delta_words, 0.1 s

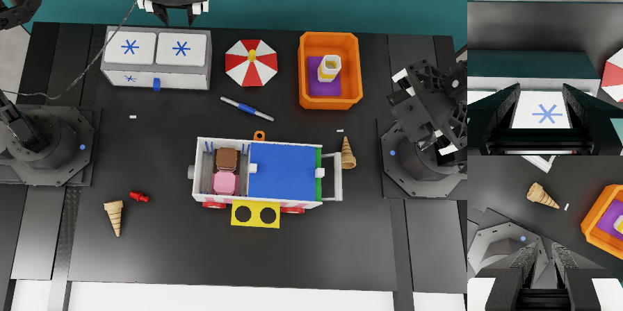R 315 559 211, -17 98 0, -47 -9 88, 17. L -125 669 512, -2 100 0, 100 2 -4, 46. Camera 791, 1 97 26, 100 -1 0

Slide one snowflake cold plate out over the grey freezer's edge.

R right 0 tipaway 0 open 1 L right 9 down 2 near 4 cw 1 tipright 1 open 1
